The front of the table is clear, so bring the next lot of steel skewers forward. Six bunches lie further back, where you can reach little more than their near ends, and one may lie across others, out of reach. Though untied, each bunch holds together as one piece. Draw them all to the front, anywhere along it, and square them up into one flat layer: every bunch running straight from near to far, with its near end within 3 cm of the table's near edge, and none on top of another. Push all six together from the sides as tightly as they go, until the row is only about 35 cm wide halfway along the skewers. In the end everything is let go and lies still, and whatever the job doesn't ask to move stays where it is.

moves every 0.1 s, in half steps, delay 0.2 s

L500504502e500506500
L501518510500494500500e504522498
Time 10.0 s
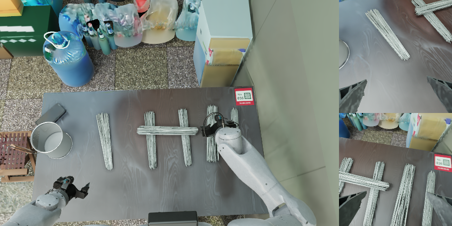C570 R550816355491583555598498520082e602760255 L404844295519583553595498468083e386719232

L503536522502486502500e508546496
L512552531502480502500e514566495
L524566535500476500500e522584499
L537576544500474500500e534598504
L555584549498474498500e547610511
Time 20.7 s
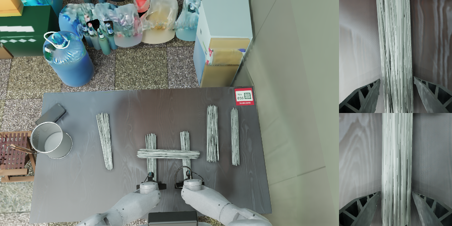C570 R526894300499596527600500505043e572778247 L481894297498596529600500506046e438778242

R502500468 L505500474
R500502466496502500490 L504500470496502498490
R500502464 L506500470
R500500464496502500490 L506498470
R502500464494500498490 L506498468498502500490
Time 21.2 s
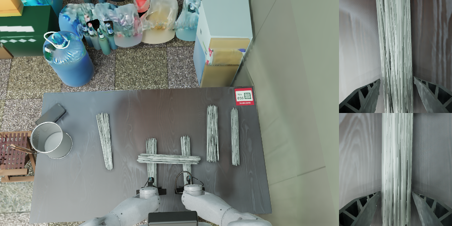C570 R526894294499597524600500505043e574778244 L481894290499596527600500505046e436778239

R502502466 L506500470496502500490
R500502470 L507500476
R500502470496502500490 L505500478
R501500474 L505500478
R501500476 L505500480498502498490
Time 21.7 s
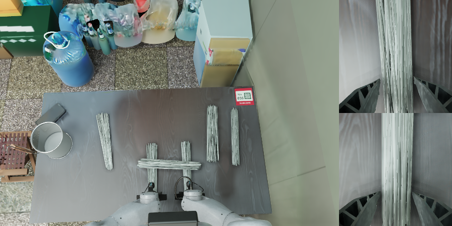C570 R526894286499598522600500504043e575778241 L482894284498597525600501504046e435777236

R503500478 L505498482
R501500480498500500490 L505498484
R501502480 L505500484
R501502482496500500490 L505500486498500500490
R501500482 L505500488
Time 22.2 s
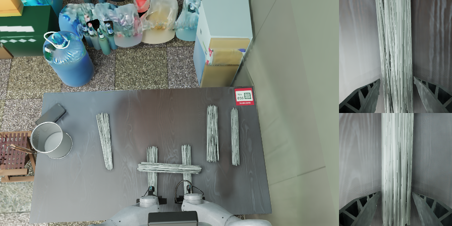C570 R526894282499598521600500503043e576777238 L482894279499597524600500504046e434777234

R501500484 L505498488
R501500484 L505498488
R501500486 L505500490
R499500488 L504500492498502498490
R501500488498502500490 L504500492
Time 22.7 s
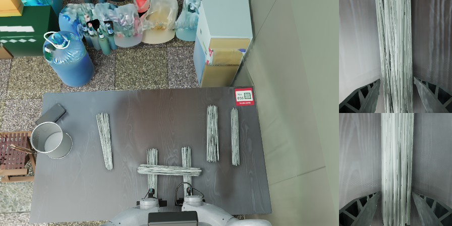C570 R526894279499598519600500503043e576777237 L482894276499597523600501504046e434777232

R501500488 L504500492
R501502490 L505498490
R501502490 L505498490
R501500490 L506500492
R501500488 L506500494
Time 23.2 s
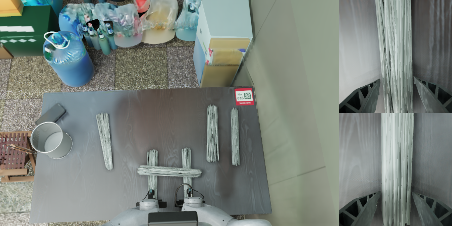C570 R526894278499598519600501503043e577777236 L482894275499598522600500503046e433777232

R501500488 L506500494
R501502488 L504500492
R501502488498500498490 L504498492
R501500488 L506498492
R499500488 L506500494
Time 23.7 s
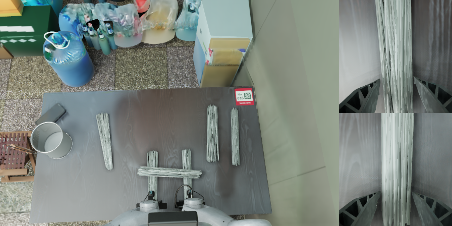C570 R526894276499598519600500502043e577777236 L482894274499598522600500503046e433777231

R499500490 L504500496
R500500492 L504500496
R500500492 L504500498
R500500494 L504498498
R500502496 L504498498
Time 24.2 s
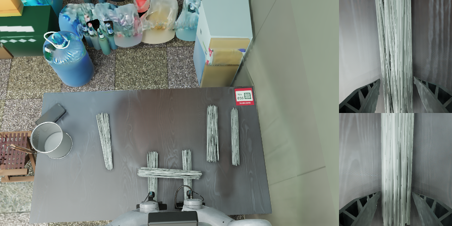C570 R526894275500598518600500502043e577777235 L482894273499598522600500503046e433777231

L504500498
L504500500
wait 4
R500500500498500500516 L502500500498502500516
R500500500498500500516 L502500500498500500516
R500498504500500500513 L500498502500500500513
R500498504 L496500502
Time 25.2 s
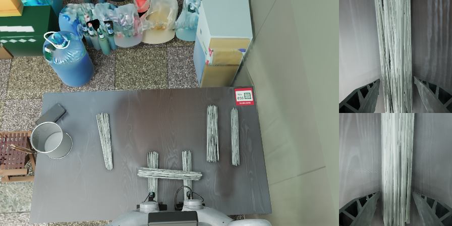C570 R526894274500599517600500503050e576777235 L483894272500598521600500502053e433777231

R500498504 L496500502
R502498504 L494500502
L494500502
R502496502 L496488500
R502490500 L500476500
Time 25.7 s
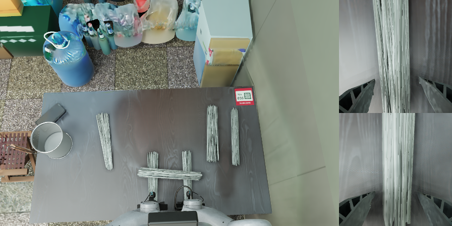C570 R526894274500599517600500502057e577777235 L483894272500598521600500502060e433777231

R500488498 L502470498
R502490496 L502470496
R502490494 L502472498
R502488494 L502472498
R500492494 L500482498
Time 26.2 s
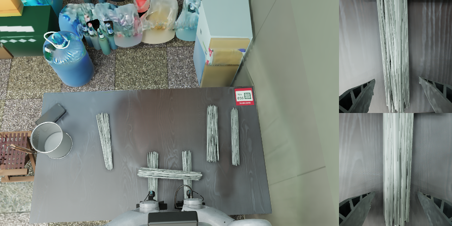C570 R526892275500598518600500503057e578777235 L482888273499598522600500502060e429775230

R502494494 L500480496
R502492494 L500474496
R502490494 L502470498
R502488494 L502472498
R502490496 L502474496
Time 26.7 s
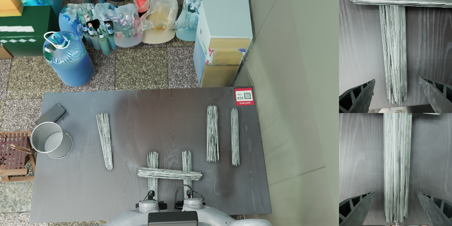C570 R526889275500598518600500503057e580776234 L482882273499598521600500502060e426774228

R502492494 L502476496
R500492494 L502480496
R500494494 L502482498
R502494496 L500482498
R502494494 L500484498
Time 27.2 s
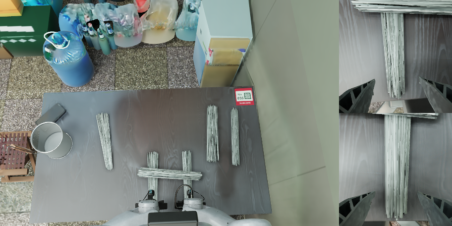C570 R526887275500598518600500503057e581775234 L483876273499598522600500502060e423772227

R502494494 L502486496
R500496494 L502486496
R502496496 L502488496
R502496494 L500490498
R502498494 L500490498
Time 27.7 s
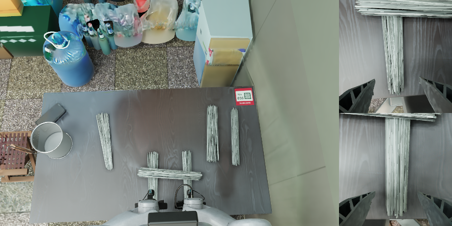C570 R526885275500598518600500503057e582775233 L483872273499598522600500502060e422771226

R502498494 L500490498
R502498494 L502492496
R500498494 L502494496
R500498494 L500494498
R500498496 L500494498
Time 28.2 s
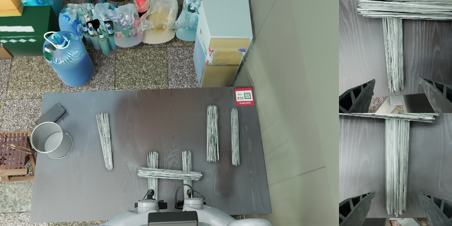C570 R526884275500598518600500503057e582775233 L483870273499598522600500502060e421771226

R502498496 L500494498
R502498496 L502494496
R502500494 L502494496
R502500494 L502494496
R502498494 L500494498
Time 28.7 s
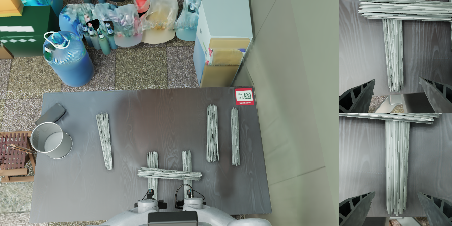C570 R526884275500598518600500503057e583775233 L483868273499598522600500502060e421770226

R500498494 L500494498
R500498496 L500494498
L500494496
L500496496
hold
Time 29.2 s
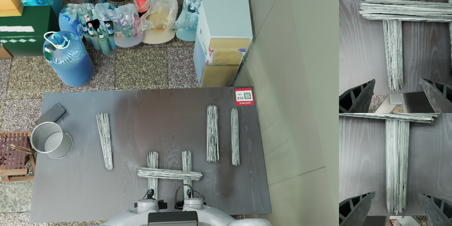C570 R526883275500598517600500503057e583775233 L483867273499598522600500502060e420770226

hold
hold
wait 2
L494506508e500500504
L476522529504496500500e497500514
L443544561508494504500e492498531
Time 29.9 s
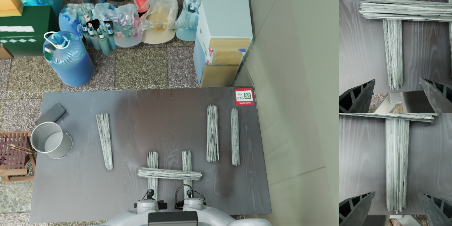C570 R526883275500599517600500503057e583774233 L483867272500598521600500502060e420770226

L409556593512492505500e486496543
L385558621516490505500e483492553
L358550638518486507500e481488557
L342532649520486507500e481484559
L336512651522486505500e481482557
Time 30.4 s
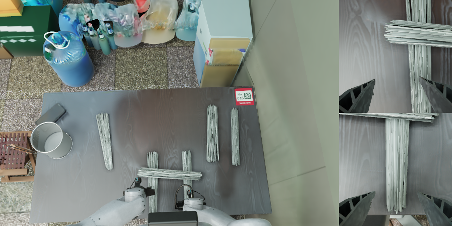C570 R526883275500599517600500503057e583774233 L465879292498595530600500508060e417769234

L338494641524486505500e483480551
L355482620522488505500e486482543
L385480591516490505500e490486535
L427482556510494503500e495490522
L469490526e499496510
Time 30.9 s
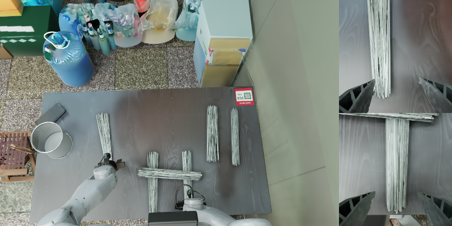C570 R526883275500599517600500503057e583774233 L428880325492588546598499519060e413765246

L492498508
hold
hold
hold
hold
